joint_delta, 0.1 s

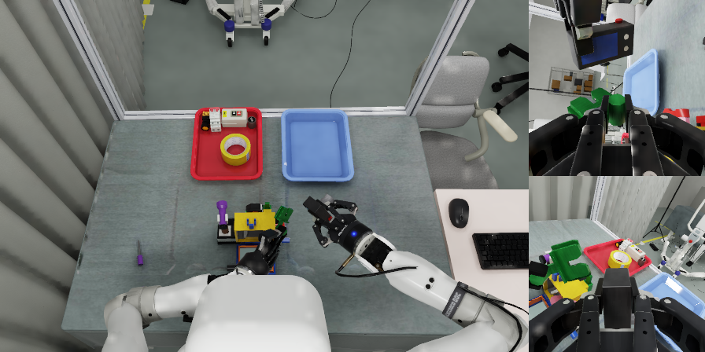R joints -53 -62 73 -117 36 10 10, 443 -160 316, 72 62 -32, 70 -65 30, 31. L joints -39 17 -72 -116 -117 -13 -55, 391 -69 276, 80 -54 -25, -33 -5 -94, 18. Camera -14 -23 1292, 49 0 -87, 1 -100 0

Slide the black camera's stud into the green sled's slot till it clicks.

R452532509470595491546469 L500500499499498501500482
